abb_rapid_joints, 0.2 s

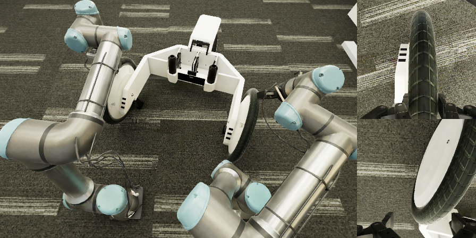R joints 46 -126 110 -94 -70 -42, 377 -365 431, 46 3 -89, -3 100 2, 88. L joints 82 -77 70 -82 -91 11, 592 362 384, -1 -1 -100, 32 95 -2, 46. Camera -104 37 1076, 50 -1 -86, -1 -100 1
T_ROB_R: MoveAbsJ [45.9,-125.7,109.8,-93.7,-69.9,-42.0], vmax, fine, tool0;
T_ROB_R: g_MoveTo 87.6;
T_ROB_L: MoveAbsJ [82.3,-77.4,69.5,-81.8,-90.8,11.1], vmax, fine, tool0;
T_ROB_L: g_MoveTo 45.6;

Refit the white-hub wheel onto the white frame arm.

T_ROB_L: MoveAbsJ [81.9,-77.7,69.8,-81.8,-90.8,10.7], vmax, fine, tool0;
T_ROB_L: g_MoveTo 5.1;
